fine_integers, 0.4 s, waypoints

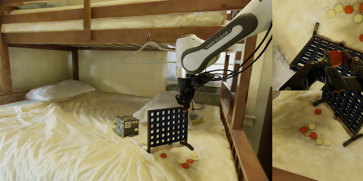R 598 -151 338, 6 -26 -96, 4 96 -26, 30. Camera 189 596 572, 71 -68 -19, -69 -72 4
59835,-15115,33781,508,30474,-4069,2982

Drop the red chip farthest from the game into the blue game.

66630,-14054,37289,4681,27392,-2679,4
